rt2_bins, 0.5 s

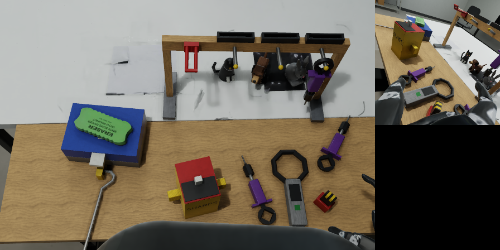R 320 -255 154, 54 79 -28, 82 -43 37, 97, tips 5 80 162, 3 191 169, 0 109 113, -18 110 112, -34 114 112. L 167 254 13, 61 -11 -78, -14 -99 3, 22, tips 15 95 167, 16 141 173, 13 100 115, 31 105 113, 47 106 109. Camera 103 25 872, 45 3 -89, 7 -100 0

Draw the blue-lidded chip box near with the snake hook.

0 128 128 128 128 128 128 0 128 128 128 128 128 128 128 128 128 128 128 128 128 128 128 110 133 172 106 124 135 254 128 128 128 128 128 128 128 128 128 128 128 128 128 128 128
